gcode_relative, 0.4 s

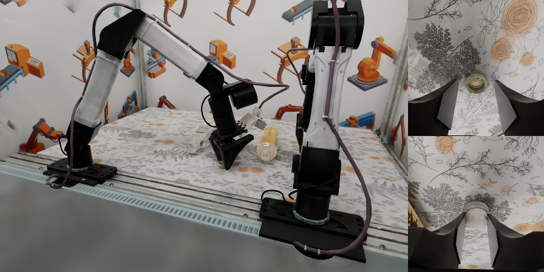R 348 -294 29, 18 1 -98, 4 -100 0, 31. L 184 -68 20, 22 -25 -94, -76 -65 0, 56. Camera -505 -263 358, 88 34 -34, 36 -93 0

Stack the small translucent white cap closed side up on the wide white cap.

T1 G91 G1 X0.3 Y-0.6 Z-0.4 A0.0 B0.0 C0.0 S25.3
T2 G91 G1 X-0.4 Y0.4 Z0.4 A0.0 B0.0 C0.0 S56.8
